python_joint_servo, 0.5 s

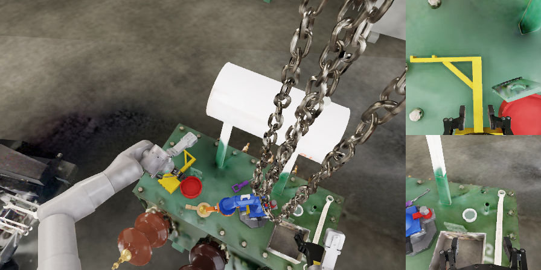R joints -5 20 -3 -124 32 60 -13, 470 -230 157, 81 12 -57, 15 -99 -1, 70. L joints -60 48 74 -72 -83 58 10, 540 294 20, 33 -11 -94, -30 -95 0, 36. Camera 149 0 1107, 47 22 -86, 43 -90 0
right.servo_j([-0.090, 0.348, -0.045, -2.166, 0.551, 1.046, -0.221])
right.gripper.move(0.070)
left.servo_j([-1.054, 0.833, 1.284, -1.257, -1.450, 1.009, 0.169])
left.gripper.move(0.036)

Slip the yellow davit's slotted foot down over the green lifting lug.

left.servo_j([-1.054, 0.832, 1.286, -1.254, -1.448, 1.003, 0.158])
left.gripper.move(0.000)
